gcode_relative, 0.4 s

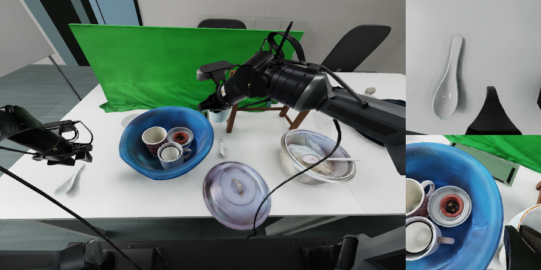R 385 -2 260, 59 27 -76, 46 -89 4, 8. L 273 454 109, 20 3 -98, 26 -97 2, 48. Camera 6 43 527, 68 -3 -73, -1 -100 3

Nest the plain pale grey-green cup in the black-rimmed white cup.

T1 G91 G1 X-15.3 Y43.5 Z0.3 A-0.1 B0.1 C1.0 S0.0
T2 G91 G1 X-3.0 Y19.6 Z-13.5 A0.1 B0.6 C0.5 S48.3
